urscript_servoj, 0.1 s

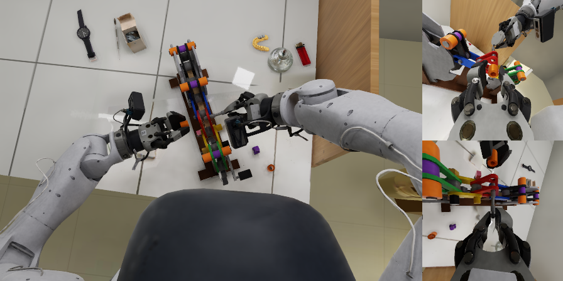R joints 38 -76 -68 -94 -35 -8 -29, 435 -7 214, 8 73 -67, 78 38 50, 9. L joints 83 -48 -64 -94 27 -45 -5, 387 109 202, 43 -90 1, -78 -37 50, 23. Camera 177 14 1030, 21 2 -98, 11 -99 0
servoj([0.6620, -1.3249, -1.1839, -1.6419, -0.6036, -0.1333, -0.5011]) # right
rq_move(237) # right
servoj([1.4480, -0.8446, -1.1137, -1.6447, 0.4671, -0.7840, -0.0850]) # left
rq_move(207) # left

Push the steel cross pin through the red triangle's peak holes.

servoj([0.6645, -1.3395, -1.1682, -1.6560, -0.5933, -0.1301, -0.4877]) # right
rq_move(255) # right
rq_move(255) # left
